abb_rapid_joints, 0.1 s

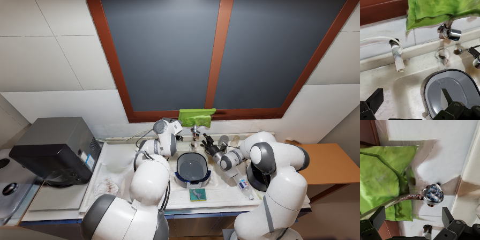R joints -19 29 22 -137 152 106 -94, 648 -154 177, 89 45 5, 5 -1 -100, 88. L joints -135 22 112 -136 -36 154 19, 550 79 302, 47 -15 -87, -30 -95 0, 88. Camera -89 55 1134, 70 -3 -72, -4 -100 0
T_ROB_R: MoveAbsJ [-19.3,29.3,21.9,-137.0,151.6,105.8,-94.4], vmax, fine, tool0;
T_ROB_R: g_MoveTo 88.4;
T_ROB_L: MoveAbsJ [-135.2,21.6,111.9,-136.1,-36.1,153.8,19.0], vmax, fine, tool0;
T_ROB_L: g_MoveTo 88.4;

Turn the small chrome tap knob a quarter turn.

T_ROB_R: MoveAbsJ [-22.1,26.4,24.0,-139.9,151.5,106.2,-94.3], vmax, fine, tool0;
T_ROB_R: g_MoveTo 88.1;
